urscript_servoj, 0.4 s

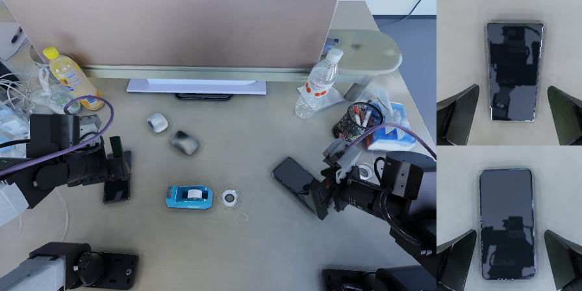R joints 9 53 14 -5 -28 -23, 220 -209 44, 56 56 -61, 70 -72 -1, 87. L joints 1 62 29 -27 -6 -11, 227 327 45, 50 12 -86, 23 -97 0, 87. Camera 55 5 554, 46 6 -89, 6 -100 -3
servoj([0.1499, 0.9172, 0.2429, -0.0852, -0.4845, -0.4034]) # right
rq_move(0) # right
servoj([0.0202, 1.0800, 0.5060, -0.4650, -0.1072, -0.1848]) # left
rq_move(0) # left

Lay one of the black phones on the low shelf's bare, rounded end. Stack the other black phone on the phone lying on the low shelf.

servoj([0.1570, 0.9168, 0.2384, -0.0618, -0.5200, -0.4145]) # right
